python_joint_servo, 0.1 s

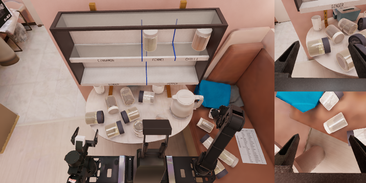R joints -30 106 -18 -41 3 45, 289 -489 307, 54 -31 -78, -82 -37 -43, 100. L joints -3 14 -2 -9 -1 5, 152 309 487, 99 -8 -11, -9 -99 -13, 100. Camera -173 23 1320, 57 1 -82, -1 -100 -3
right.servo_j([-0.516, 1.856, -0.314, -0.719, 0.048, 0.780])
right.gripper.move(0.100)
left.servo_j([-0.048, 0.245, -0.028, -0.155, -0.019, 0.082])
left.gripper.move(0.100)

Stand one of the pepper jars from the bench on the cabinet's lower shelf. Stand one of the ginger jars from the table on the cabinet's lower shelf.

right.servo_j([-0.538, 1.977, -0.418, -0.696, 0.055, 0.851])
left.servo_j([-0.091, 0.482, -0.073, -0.213, -0.091, 0.167])
